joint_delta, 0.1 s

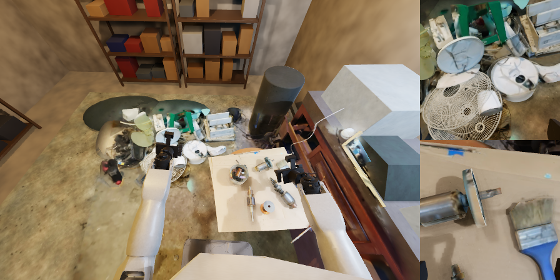R joints 15 -20 -2 102 -2 -42 14, 511 -332 148, 68 6 -73, 22 -97 13, 89. L joints -5 8 1 -98 -1 39 0, 608 300 202, 81 10 -58, 1 -99 -16, 89. Torso joints -205. Base. Camera 158 61 907, 57 2 -82, 4 -100 0

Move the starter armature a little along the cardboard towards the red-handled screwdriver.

R517479498511493500531493 B500500500
